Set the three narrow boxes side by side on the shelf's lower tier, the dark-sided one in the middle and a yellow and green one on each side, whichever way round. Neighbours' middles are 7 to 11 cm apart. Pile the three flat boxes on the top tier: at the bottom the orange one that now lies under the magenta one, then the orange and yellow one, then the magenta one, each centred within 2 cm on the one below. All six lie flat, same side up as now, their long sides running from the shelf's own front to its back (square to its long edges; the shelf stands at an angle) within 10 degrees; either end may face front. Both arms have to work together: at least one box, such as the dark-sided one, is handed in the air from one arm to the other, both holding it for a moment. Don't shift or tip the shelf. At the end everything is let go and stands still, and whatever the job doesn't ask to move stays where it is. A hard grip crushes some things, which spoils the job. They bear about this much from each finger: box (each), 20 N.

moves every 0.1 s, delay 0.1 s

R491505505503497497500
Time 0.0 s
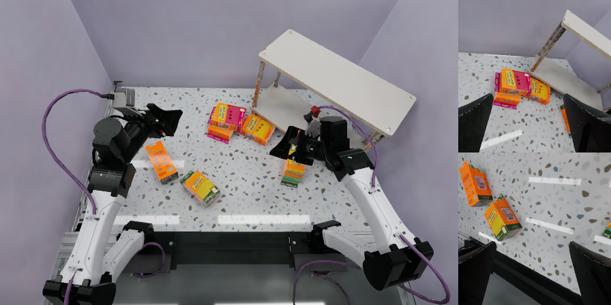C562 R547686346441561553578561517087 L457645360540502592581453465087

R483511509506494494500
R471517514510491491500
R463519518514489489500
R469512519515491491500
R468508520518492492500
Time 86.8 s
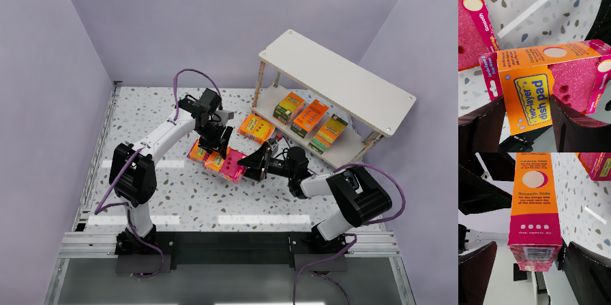C562 R513705342405509531509600501085 L494702356546589502579460454053

R500501499500500500494
R500501499500500499488
R500501499500500499488
R500501499499500499488
R500501500499500499488
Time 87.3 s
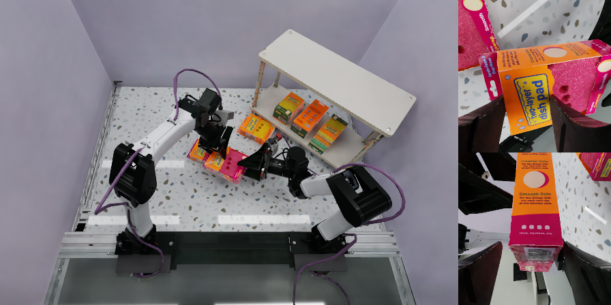C562 R513705341405508531509600501069 L494702356546589502579460454053

R500501500499500499488
R501501500500500499488
R500500500500500500488
R500499500501500500488
R500499500501500500488
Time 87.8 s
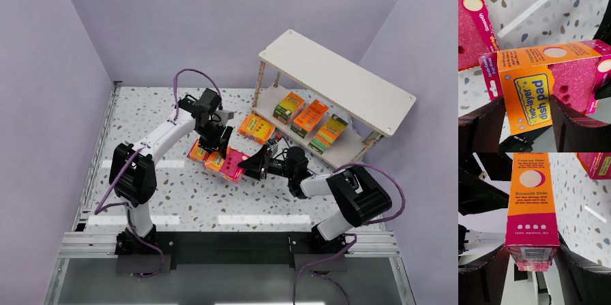C562 R513705341405509531510600500048 L494702356546589502579460454053

R500499500501500500488
R500499500501500500489
R501500500501500500493
R501499500501500500494
R501499500501500500494
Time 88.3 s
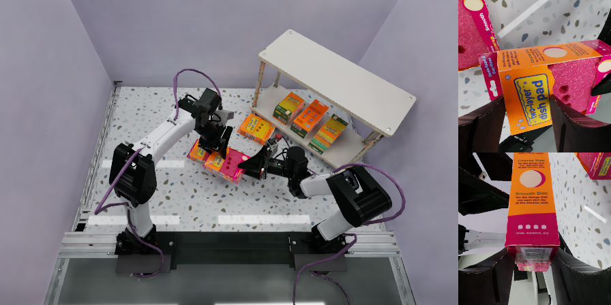C562 R513705341405509531510599501039 L494702356545589502579461454053

R501499500501500500495
R501499500501500500505
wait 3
L500496500500500500525
L500493500500500500525
L501486509503500500520
L502481517506500500500
L505490530510500501500
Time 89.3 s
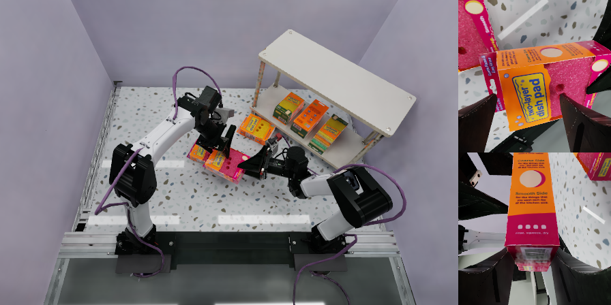C562 R513705341406509531510599501039 L495697358547588505579461453078

L508502537513499502500
L508515542514499503500
L507515535512500502500
L511512540515500501500
L515508545518500500500
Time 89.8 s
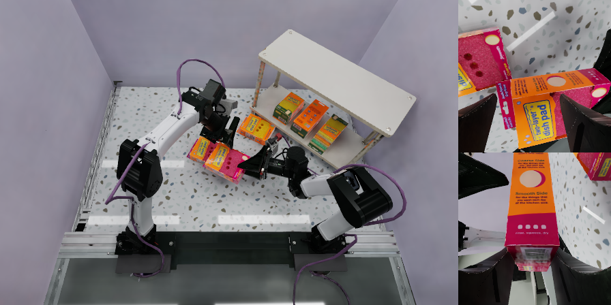C562 R513705342406510532510599501039 L498700368545588513580466451078

L518509553521499500500
R499500498 L514509547518499500500
R498494494499501500500 L516512544517499500500
R497489491499503500500 L520509543517500500500
R496484488499505499500 L525508549520500499500
